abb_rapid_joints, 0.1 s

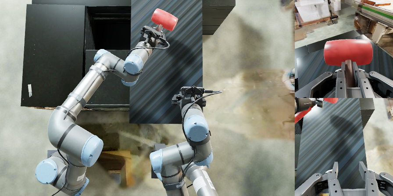R joints -72 -54 -112 -77 81 16, 375 -371 559, 46 -3 -89, -3 -100 2, 47. L joints -120 -129 -74 -10 92 -2, 717 -257 428, 73 -40 -55, -47 -88 1, 19. Camera 277 -201 1653, 7 0 -100, 0 -100 0
T_ROB_R: MoveAbsJ [-72.5,-54.3,-112.4,-77.4,80.6,16.1], vmax, fine, tool0;
T_ROB_R: g_MoveTo 47.1;
T_ROB_L: MoveAbsJ [-120.2,-129.1,-74.3,-10.4,91.6,-2.1], vmax, fine, tool0;
T_ROB_L: g_MoveTo 18.6;

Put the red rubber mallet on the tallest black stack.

T_ROB_R: g_MoveTo 47.4;
T_ROB_L: MoveAbsJ [-123.5,-137.1,-62.6,-13.9,94.5,-4.1], vmax, fine, tool0;
T_ROB_L: g_MoveTo 0.0;
